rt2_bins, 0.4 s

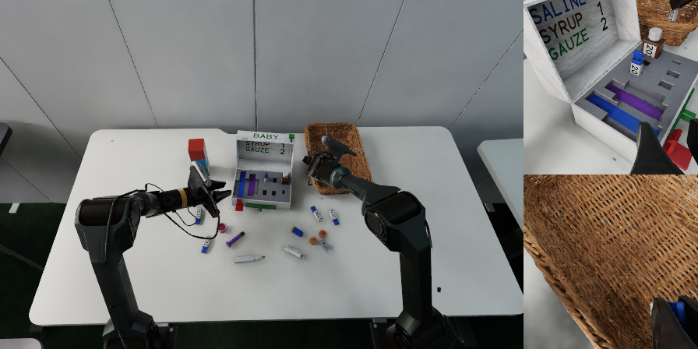R 488 -203 90, 47 -34 -81, -59 -81 -1, 10. L 416 137 114, 44 -79 -42, -87 -49 0, 29. Camera -89 43 963, 55 -2 -84, -2 -100 1

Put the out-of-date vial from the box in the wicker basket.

0 128 128 121 128 128 128 255 128 128 128 128 128 128 177
